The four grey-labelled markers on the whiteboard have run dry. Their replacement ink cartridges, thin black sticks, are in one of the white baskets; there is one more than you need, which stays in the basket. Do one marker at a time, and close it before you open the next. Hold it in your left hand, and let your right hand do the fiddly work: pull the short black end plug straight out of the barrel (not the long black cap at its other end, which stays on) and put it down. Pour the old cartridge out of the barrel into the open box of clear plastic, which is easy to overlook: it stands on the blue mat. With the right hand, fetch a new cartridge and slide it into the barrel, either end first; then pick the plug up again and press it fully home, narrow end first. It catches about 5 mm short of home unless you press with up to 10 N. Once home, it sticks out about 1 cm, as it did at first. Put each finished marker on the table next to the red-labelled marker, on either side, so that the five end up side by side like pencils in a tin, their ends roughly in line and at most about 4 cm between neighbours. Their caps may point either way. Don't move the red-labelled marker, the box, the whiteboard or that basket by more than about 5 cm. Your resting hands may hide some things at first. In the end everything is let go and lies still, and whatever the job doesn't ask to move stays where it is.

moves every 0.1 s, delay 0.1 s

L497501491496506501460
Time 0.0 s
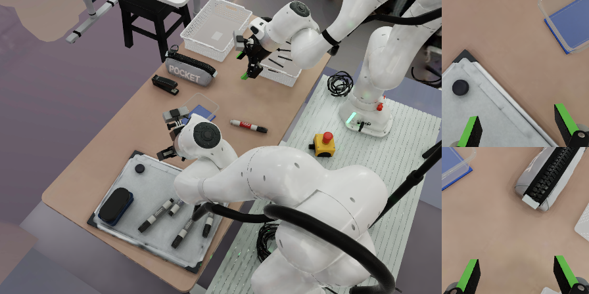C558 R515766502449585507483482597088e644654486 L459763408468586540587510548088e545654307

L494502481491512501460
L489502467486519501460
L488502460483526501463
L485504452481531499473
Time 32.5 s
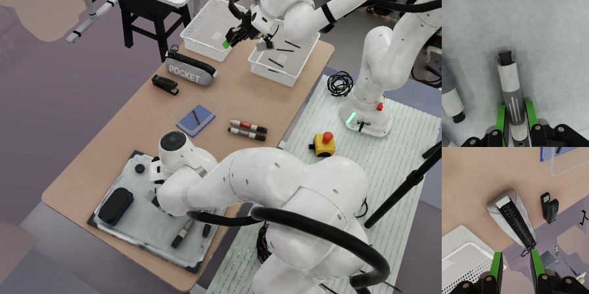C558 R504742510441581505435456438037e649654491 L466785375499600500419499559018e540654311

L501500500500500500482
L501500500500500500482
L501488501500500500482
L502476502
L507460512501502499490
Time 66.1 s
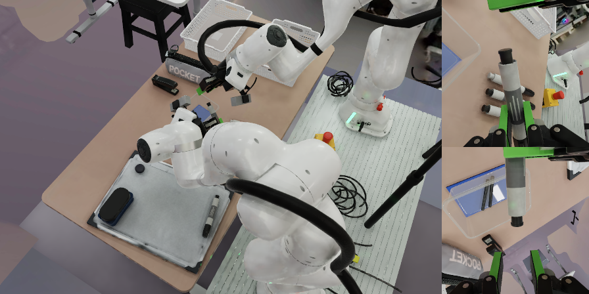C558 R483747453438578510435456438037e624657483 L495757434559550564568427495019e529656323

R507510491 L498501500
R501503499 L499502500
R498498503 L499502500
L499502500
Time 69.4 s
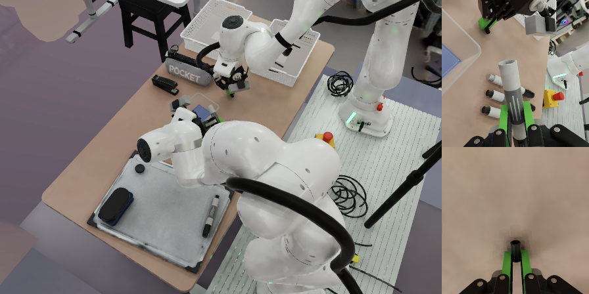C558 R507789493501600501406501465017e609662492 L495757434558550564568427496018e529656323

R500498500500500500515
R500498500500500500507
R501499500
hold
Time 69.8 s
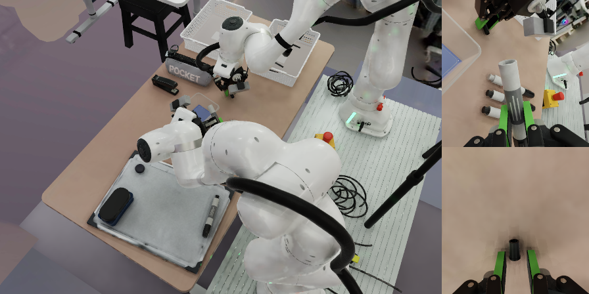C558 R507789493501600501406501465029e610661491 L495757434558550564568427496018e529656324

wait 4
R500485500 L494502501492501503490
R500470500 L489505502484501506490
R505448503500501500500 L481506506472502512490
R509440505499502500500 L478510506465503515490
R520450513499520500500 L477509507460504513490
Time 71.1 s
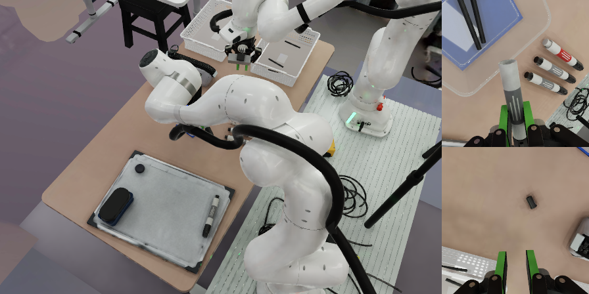C558 R521761501501600500404501527022e632655487 L483764437546589492582461541018e529672356

R527501519501544501500 L495499506471501490490
R528500518501544501500 L498499507476501491490
R528501518501544500500 L497499507480501492490
R528501519500544500500 L499498505489501496490
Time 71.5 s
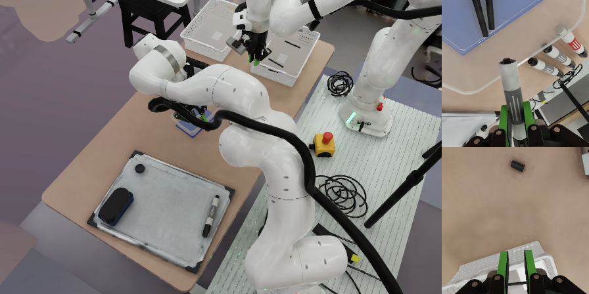C558 R533761509501600500442501582022e642654484 L481765438555574462578469554018e518692373

R527500519500544500500 L500497503497501499490
R528500518501543500500 L502497501
R528500518501544500500 L503498500
R528501518501544500500 L501503500
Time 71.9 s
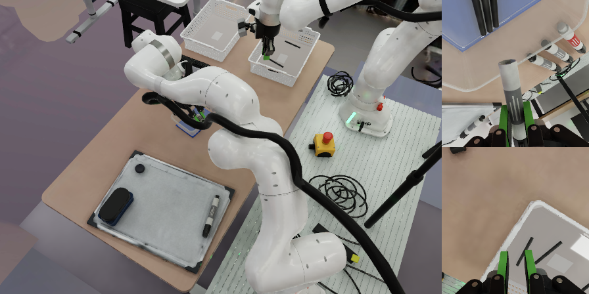C558 R546761518500600499515501599022e651655479 L481764439556573460578470554018e513699376

R529501519500544500500 L501503500
R532509521500538499500
R533517522501534500500
R526523518501518500500
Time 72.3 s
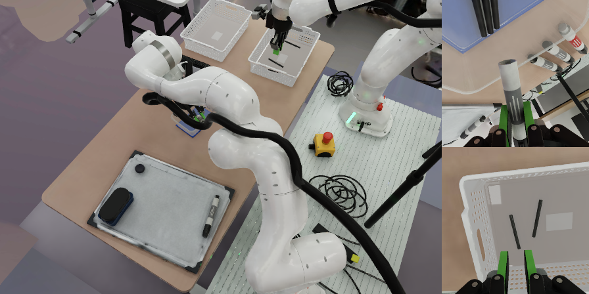C558 R558764526501600498562501579022e656656475 L481764439555573460579470554018e513700376

R518523513501504501500
R507513506
R502504504
R498499501
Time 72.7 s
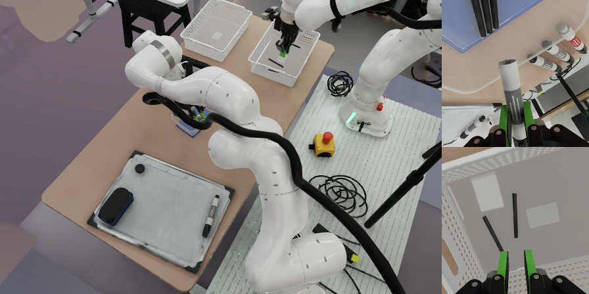C558 R562770529499600499564501577022e657656474 L481764439556573460579470554018e513700376

hold
hold
hold
R500511501
R500522502
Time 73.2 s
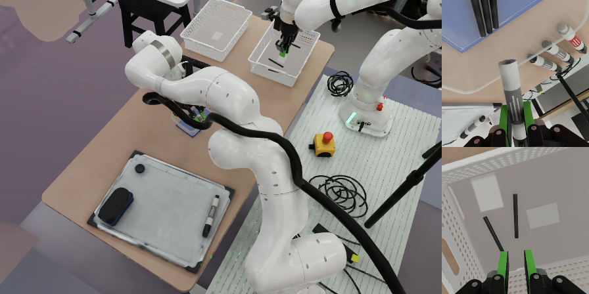C558 R562771529500600499564501577022e655656475 L481764439556573460579470554018e513700376

R500533502
R500534502
R499526501
R499519501
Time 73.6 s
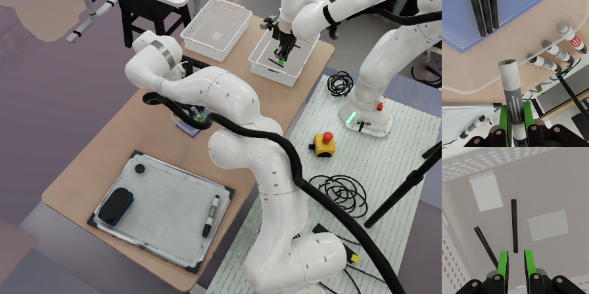C558 R563784529500600499564501577022e649655479 L481764439556573460579470554018e513700376

R499512501
R500511501
R500506501500500500478
R500502501500500500478
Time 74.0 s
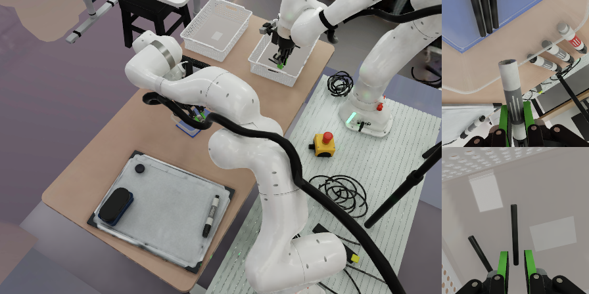C558 R562788529500600499564501577019e646654481 L481764439556573460579470554018e513700376

R500499501501500500481
R500499501501500500490
R500500500500500500494
R500500500500500500494
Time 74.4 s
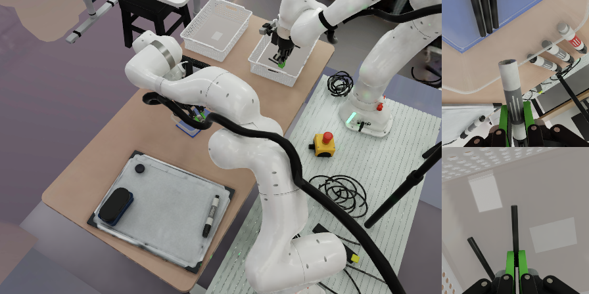C558 R562788530500600500564500577006e646654481 L481764439556573460579470554018e514698376

R500500500500500500494
R500487500 L503500499506499499490
R499475499 L505499498513498499490
R497454497 L510496495523495498490
R496445494 L513494494527495498490
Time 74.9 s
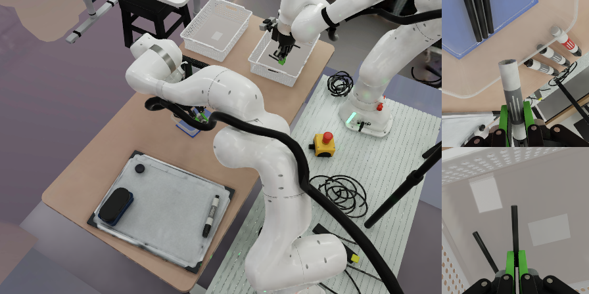C558 R561775529500600500564500577006e652655477 L483763439558579480576456548018e520686368

R497465495 L511499494520496498490
R487467488500489502494 L512500494523496498490
R487484492500489502494 L509500500518498499490
R479463485500486504494 L514497493526494498490
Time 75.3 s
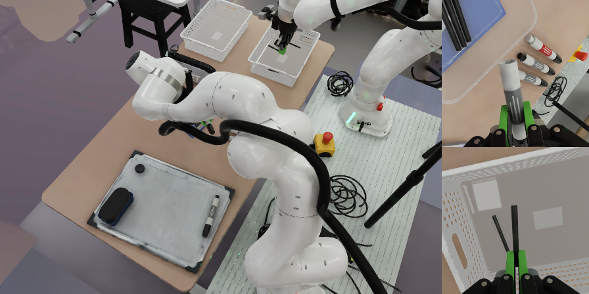C558 R556762526497600501553501585006e659657474 L487762437561579509572440535018e526668350

R470472479502471505494 L516493494535494498490
R454476468504459509494 L519494493542491498490
R452490466506457509494 L518496490535493499490
R452492472507457509494 L514496497529495499490
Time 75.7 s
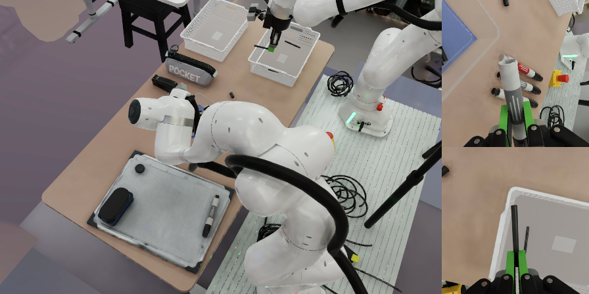C558 R541754515486599503505498600006e659656477 L492759434560563550568427509018e528658332

R452489471509457508494 L509497501520497499490
R452488470511458508494 L506498500513497499490
R453489471513459508494 L503497501506499501490
R453490470514459508494 L503498500
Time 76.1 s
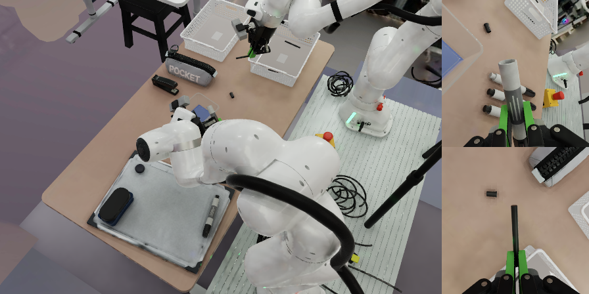C558 R519748500469595506439476575006e652655482 L495758434558550564568426496018e529656325

R452489470516459507494
R451489471517460507494
R451489471519461507494
R452489470520461507494
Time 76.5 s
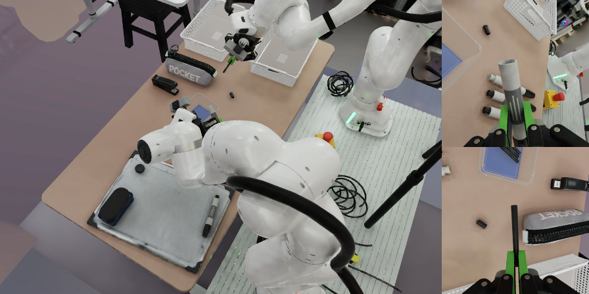C558 R501743489457590507414456525006e642654484 L495758434558550564568427495018e529656324

R452490470522462507494
R451489470524463506494
R455491471523467506494
R460492472522470505494
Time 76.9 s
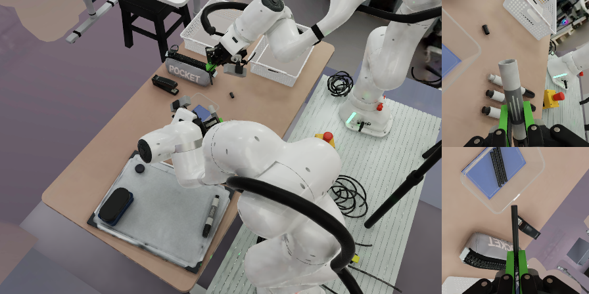C558 R482739476444582509422451461006e630655485 L495758434558550564568427495018e529656324

R478499473516479504494
R492507471510489502494
R505512473504495501494
R509512477
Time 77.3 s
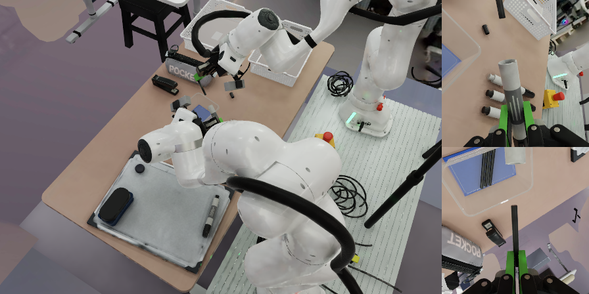C558 R478741463439579510435457437006e624657485 L495758434558550564568427495018e529656324

R506508490
R503502497
R500498501
hold
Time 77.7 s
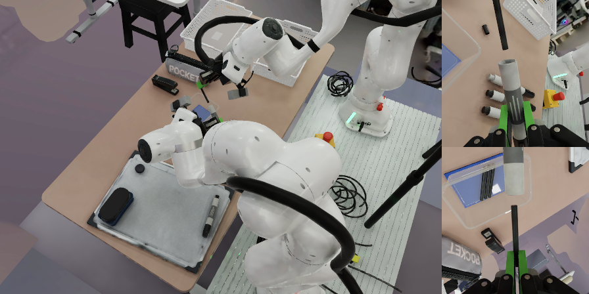C558 R479742462439578510435457437006e624657484 L495758434558550564568427495018e529656324

hold
hold
R502503496500501500494
R504505493
R505507490
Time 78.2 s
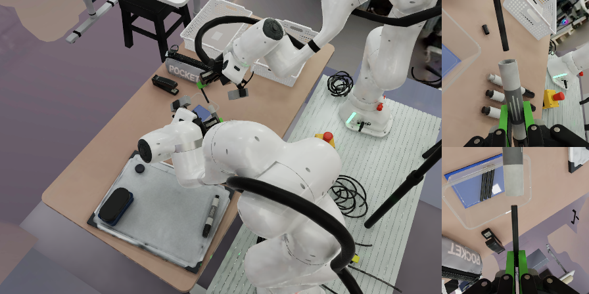C558 R480743460439578510435457438006e624657484 L495758434558550564568427495018e529656324

R505506490
R507508486
R510511482
R512512480
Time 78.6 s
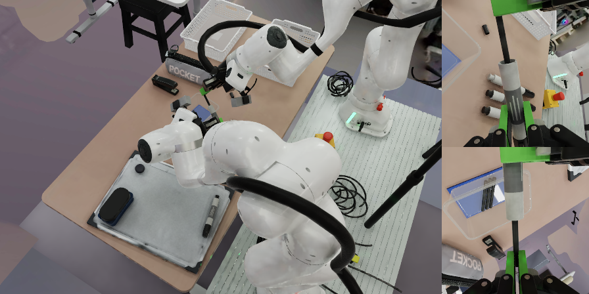C558 R484747453439578510435457438006e624657483 L495758434558550564568427495018e529656324

R510511482
R505506491501501501522
R501502498501501501522
R498499502500501500521
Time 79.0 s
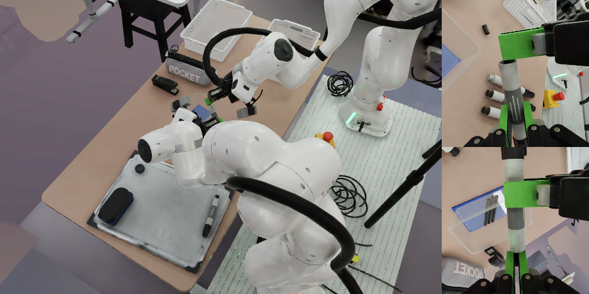C558 R486749450438578511434457438016e624657482 L495758434558550564568427495018e529656324

R499500500500500500512
hold
hold
hold
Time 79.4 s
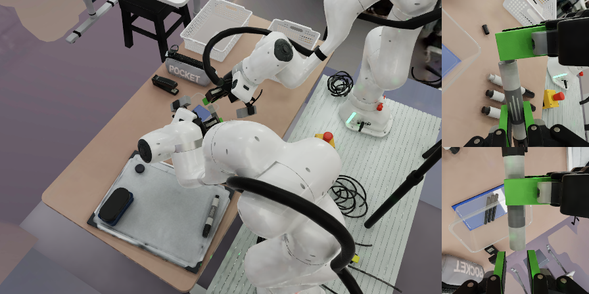C558 R486749450438578511434457438029e624657482 L495758434558550564568427495018e529656324

hold
R493493510
R487487522
R495493538496503492500
R510505543493505484500
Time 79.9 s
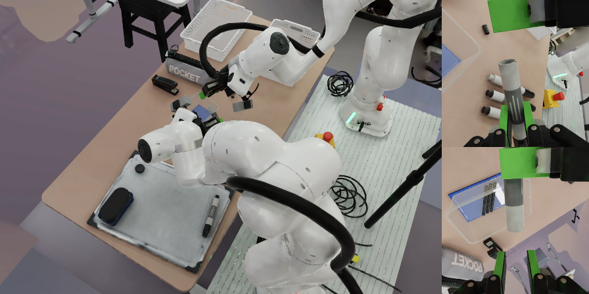C558 R483747461444582511429460442029e625656484 L495758434558550564568427495018e529656324

R529517546490508475500
R538522547489511471500
R540529547490511469500
R536530547492511470500
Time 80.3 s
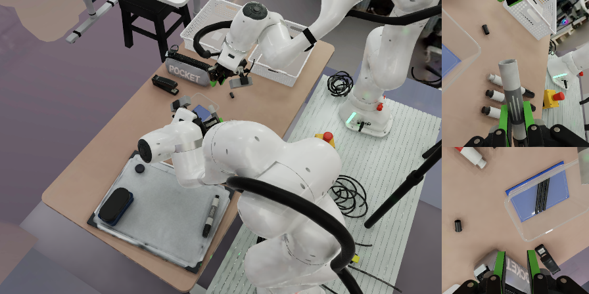C558 R497756479479598505411483458029e623657486 L495758434558550564568427495018e529656324

R527539537495507479500
R519545526497504489500
R513540512499502497500
R508530508
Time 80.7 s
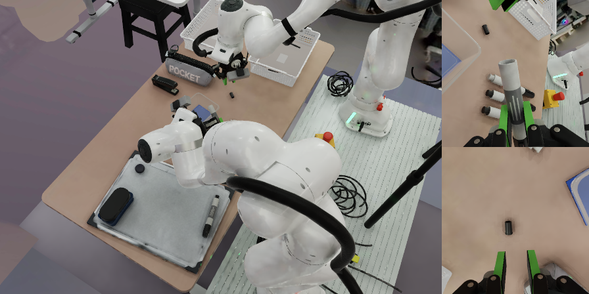C558 R507774491501600501406501466029e616659489 L495758434558550564568427495018e529656324

R502511503
R502504502
hold
hold
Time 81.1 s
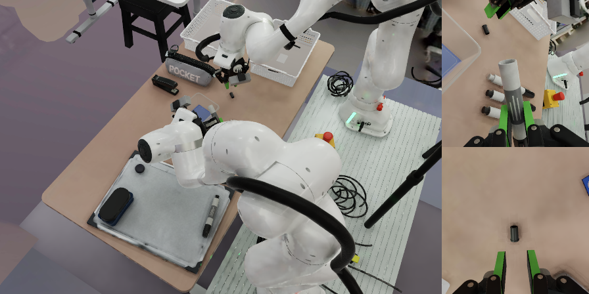C558 R507777492500600501406500466029e614660490 L495758434558550564568427495018e529656324

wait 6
R500511501
R500521501500499500500
R498526501
R497522501
R498516501
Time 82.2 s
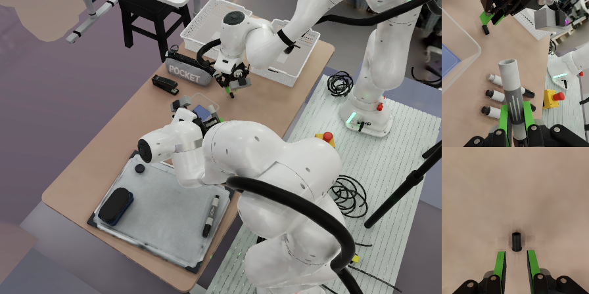C558 R508785493500600501406500465029e611661490 L495758434558550564568427495018e529656324

R499515501
R499510500500500500471
R498503500500500500471
R498499500500500500475
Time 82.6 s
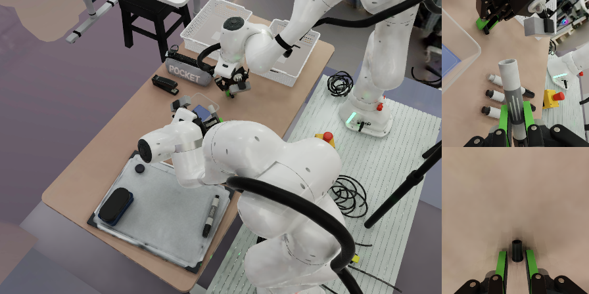C558 R508789493500600501406500465016e609662490 L495758434558550564568427495018e529656324

R499500500500500500484
R500501500500500500488
R499501500500500500488
R499488500500500500488
R499476500
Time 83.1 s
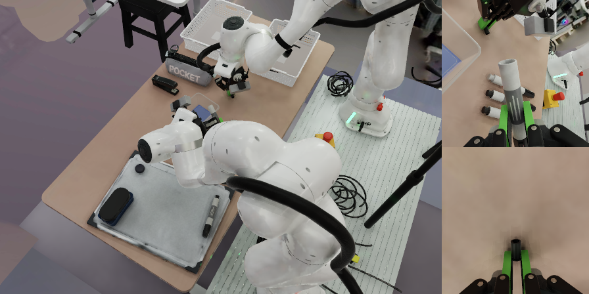C558 R507787493500600501406500465013e612661490 L495758434558550564568427495018e529656324

R498456496500499502490
R496446492500498503490
R482448475502494512490
R469454460503490520490
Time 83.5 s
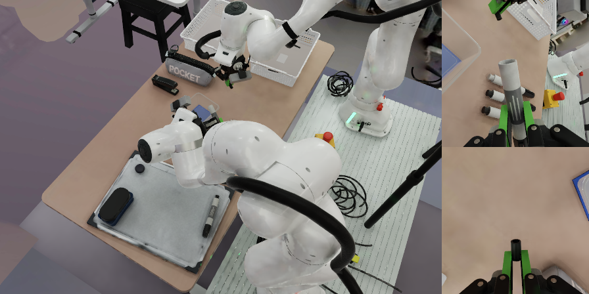C558 R501765486487599502410489458013e620658488 L495758434558550564568427495018e529656324

R463463450505489525490
R466464455506490525490
R465463460507491524490
R467465460507492522490
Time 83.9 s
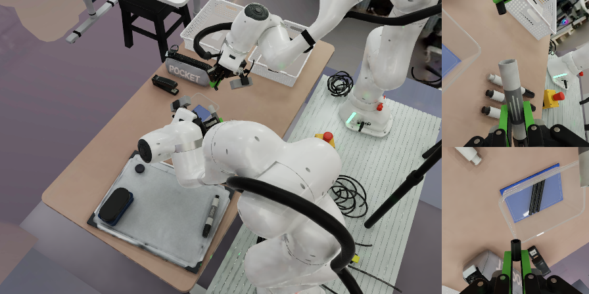C558 R485748467452587506427463442013e625656485 L495758434558550564568427495018e529656324

R480480465505495516490
R490492469503497510490
R503506474502499504490
R509509477
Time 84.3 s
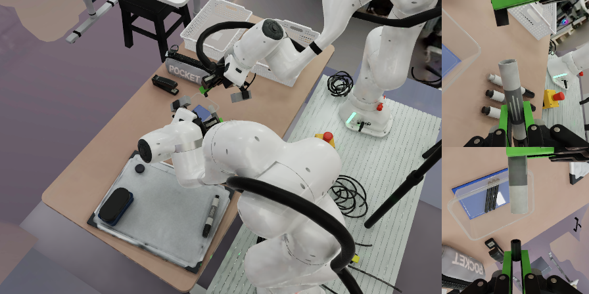C558 R482745455441580507435457438013e624656483 L495758434558550564568427495018e529656324

R507508489
R502502498
R498498502
hold
